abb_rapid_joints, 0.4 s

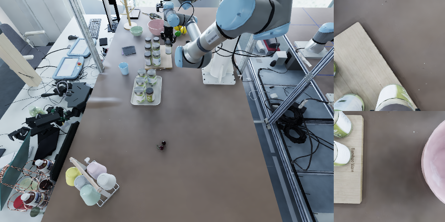R joints 54 -89 118 -88 124 40, 429 -465 168, 0 0 -100, 10 -100 0, 86. L joints -24 -167 -62 -85 -106 45, 409 -191 145, 0 0 -100, -88 48 0, 58. Camera 363 1110 1018, 3 -57 -82, -100 -4 -1
T_ROB_R: MoveAbsJ [53.9,-89.3,117.9,-87.8,124.2,40.1], vmax, fine, tool0;
T_ROB_R: g_MoveTo 86.2;
T_ROB_L: MoveAbsJ [-23.8,-167.4,-61.8,-84.8,-106.0,45.3], vmax, fine, tool0;
T_ROB_L: g_MoveTo 57.7;

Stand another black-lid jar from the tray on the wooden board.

T_ROB_R: g_MoveTo 85.7;
T_ROB_L: MoveAbsJ [-23.0,-169.6,-58.9,-85.7,-105.5,51.9], vmax, fine, tool0;
T_ROB_L: g_MoveTo 18.2;
